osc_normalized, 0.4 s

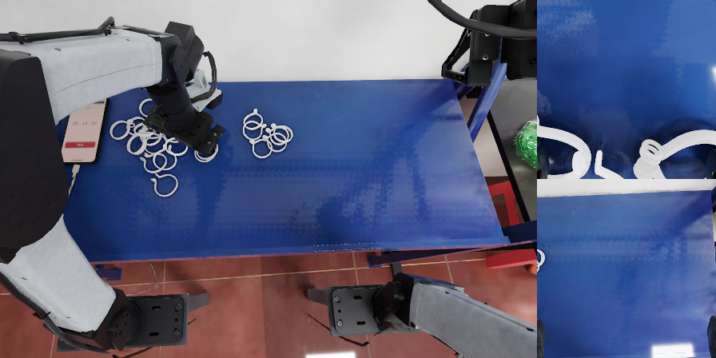R 271 -277 304, 45 0 -89, -2 -100 -1, 98. L 341 133 13, 0 1 -100, -51 -86 0, 97. Camera 51 -1 556, 34 -5 -94, -4 -100 3

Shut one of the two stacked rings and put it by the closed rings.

[0.000, 0.000, 0.000, 0.000, 0.000, 0.000, -1.00, 0.002, -0.007, 0.142, -0.002, 0.003, 0.001, -0.99]
